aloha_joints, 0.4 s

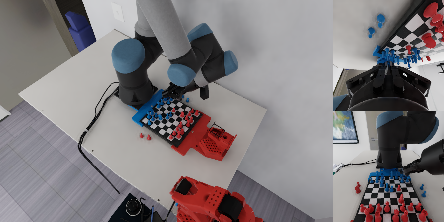R joints -176 -87 146 -102 -110 -18, 121 57 67, -65 -40 -65, 53 -85 0, 8. Camera 434 -363 720, -33 44 -83, 81 58 -1
[-3.064, -1.524, 2.547, -1.785, -1.928, -0.322, 0.09]

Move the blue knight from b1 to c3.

[-3.101, -1.586, 2.496, -1.686, -1.970, -0.357, 0.00]
